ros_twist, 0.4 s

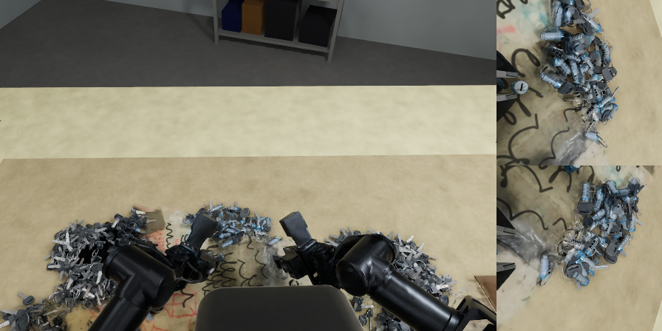R 479 -87 43, 53 37 -76, 57 -82 0, 29. L 471 101 49, 53 -37 -77, -57 -82 0, 17. Camera -10 26 967, 66 -2 -75, -2 -100 1

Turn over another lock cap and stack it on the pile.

right_twist: {linear: {x: 0.000, y: 0.000, z: 0.000}, angular: {x: 0.00, y: 0.00, z: 0.00}}
right_gripper: {position: 0.030}
left_twist: {linear: {x: 0.009, y: -0.013, z: -0.008}, angular: {x: 0.00, y: 0.00, z: 0.00}}
left_gripper: {position: 0.011}
